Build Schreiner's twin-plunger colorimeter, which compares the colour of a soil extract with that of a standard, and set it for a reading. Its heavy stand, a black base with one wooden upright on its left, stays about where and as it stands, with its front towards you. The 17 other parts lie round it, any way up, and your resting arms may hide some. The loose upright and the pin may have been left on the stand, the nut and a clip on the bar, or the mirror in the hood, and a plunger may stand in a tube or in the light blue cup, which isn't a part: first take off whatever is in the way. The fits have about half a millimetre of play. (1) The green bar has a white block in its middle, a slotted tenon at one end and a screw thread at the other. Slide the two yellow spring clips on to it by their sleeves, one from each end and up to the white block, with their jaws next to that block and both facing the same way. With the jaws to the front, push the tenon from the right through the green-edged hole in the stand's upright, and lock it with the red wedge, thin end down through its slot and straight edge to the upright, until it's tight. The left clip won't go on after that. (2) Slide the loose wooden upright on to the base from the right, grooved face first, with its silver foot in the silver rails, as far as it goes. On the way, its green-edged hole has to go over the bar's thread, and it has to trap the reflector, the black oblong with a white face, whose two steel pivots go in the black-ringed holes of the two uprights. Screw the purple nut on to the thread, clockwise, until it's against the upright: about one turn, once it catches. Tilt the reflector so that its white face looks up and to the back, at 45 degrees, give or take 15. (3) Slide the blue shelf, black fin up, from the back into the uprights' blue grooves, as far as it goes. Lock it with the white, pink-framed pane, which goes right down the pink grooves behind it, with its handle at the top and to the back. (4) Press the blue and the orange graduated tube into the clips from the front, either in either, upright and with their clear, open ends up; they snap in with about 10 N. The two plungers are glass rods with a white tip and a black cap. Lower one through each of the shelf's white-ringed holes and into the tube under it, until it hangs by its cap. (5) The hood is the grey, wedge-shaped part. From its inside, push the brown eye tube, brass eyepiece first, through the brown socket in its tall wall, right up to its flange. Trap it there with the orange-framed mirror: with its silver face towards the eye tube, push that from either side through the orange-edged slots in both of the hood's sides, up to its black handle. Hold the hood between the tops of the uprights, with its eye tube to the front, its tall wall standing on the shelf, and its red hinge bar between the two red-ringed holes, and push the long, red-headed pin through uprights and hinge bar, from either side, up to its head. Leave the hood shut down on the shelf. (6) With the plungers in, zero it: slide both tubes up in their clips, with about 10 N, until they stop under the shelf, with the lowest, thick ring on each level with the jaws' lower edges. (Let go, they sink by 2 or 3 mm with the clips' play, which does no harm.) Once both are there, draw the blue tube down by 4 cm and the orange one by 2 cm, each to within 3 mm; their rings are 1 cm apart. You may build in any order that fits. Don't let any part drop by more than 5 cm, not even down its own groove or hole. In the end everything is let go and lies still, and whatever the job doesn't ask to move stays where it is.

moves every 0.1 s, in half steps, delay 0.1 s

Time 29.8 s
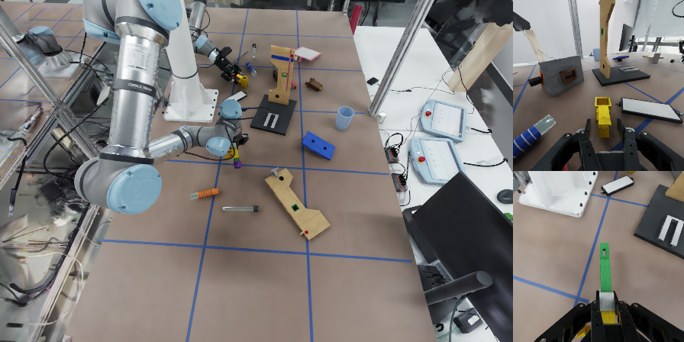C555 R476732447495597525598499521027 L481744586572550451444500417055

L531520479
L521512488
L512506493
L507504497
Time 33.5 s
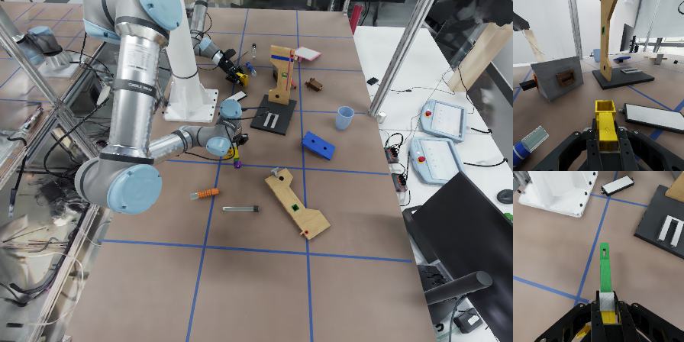C555 R476732447495597525598499521027 L486743583572549451444500417033

L498430501
L498438501
L498458501
L498474501
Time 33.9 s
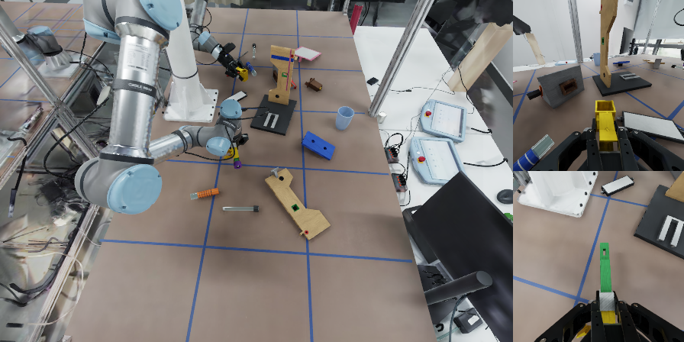C555 R476732447495597525598499521027 L486734583572549451444500417033

L498486501
L498494501
hold
hold
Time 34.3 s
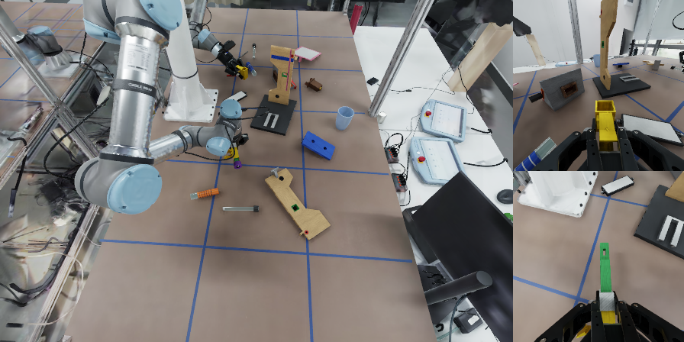C555 R476732447495597525598499521027 L486732583572549451444500417033

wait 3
R502496516500502500490 L513492506504502499490
R505492530503506501490 L525484509507504495490
R511482567503514503490 L555464519519512488490
R515472599504520505490 L579448527531518479490
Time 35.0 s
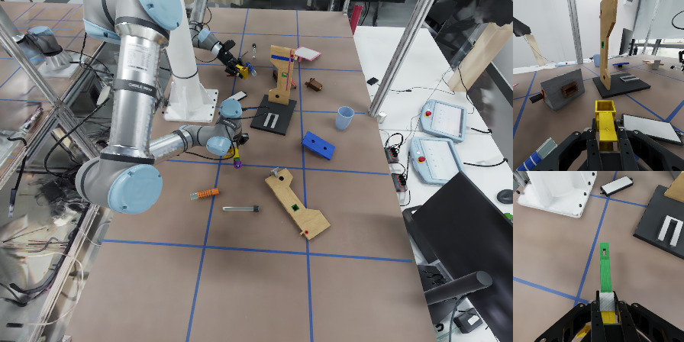C555 R476732448496597525598499520027 L486731584572550451443501418033

R521460636507530506490 L600434536546528469490
R525452662507540508490 L615424541559534460490
R528446680509546512490 L623420544570540453490
R529442690511552513490 L625418546575544449490
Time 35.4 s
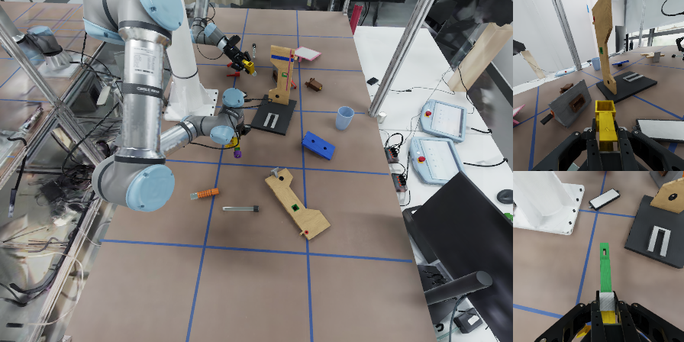C555 R479728463496596528600501509027 L497724587573550453437521426033

R530440697512554515490 L626420547578546448490
R530440697513556516490 L629420549580548447490
R530440699513558516490 L629422550580548447490
R530440697514558518490 L632422552580548447490
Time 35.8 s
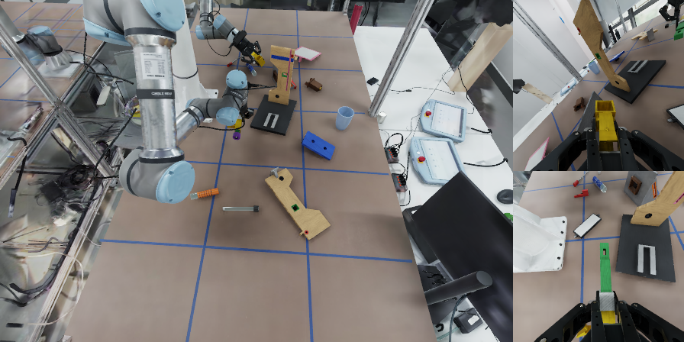C555 R483721486498594533599507487027 L512715593574549454433556451033

R531442694512560521490 L634420553578546448490
R531442694513560523490 L637420554578546448490
R531442694513560523490 L639418553577546449490
R529444695514560525490 L639418553577544449490
